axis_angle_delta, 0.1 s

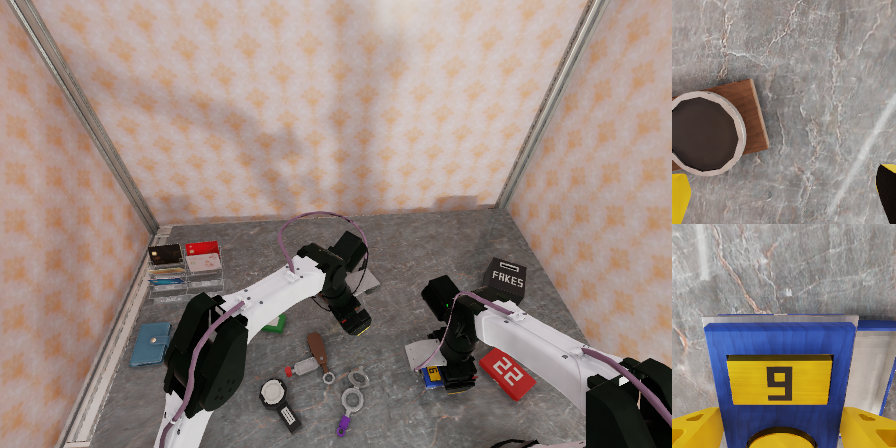R 210 -235 68, -2 -1 -100, 100 7 -2, 58. L 360 -37 78, 13 -25 -96, -88 -47 0, 93. Camera -49 8 800, 69 -3 -72, -6 -100 -1

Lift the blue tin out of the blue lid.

right position: -2.9 0.8 0.7; rotation: -0.04 -0.86 -0.51 1.6; gripper: 4.7
left position: 0.0 0.0 0.0; gripper: 9.3
